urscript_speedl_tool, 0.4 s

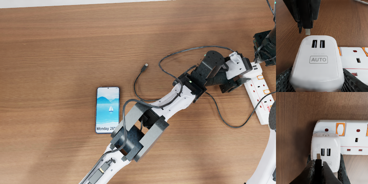R 385 803 416, 2 100 4, 24 4 -97, 7. L 354 867 399, 92 30 25, 26 1 -96, 50. Camera 906, 0 93 36, 100 0 0

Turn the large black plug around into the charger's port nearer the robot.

speedl(in_tool([0.000, 0.000, -0.003, -0.01, 0.00, 0.00]), a=5) # right
rq_move(255) # right
speedl(in_tool([0.000, 0.000, 0.000, 0.00, 0.00, 0.00]), a=5) # left
rq_move(153) # left
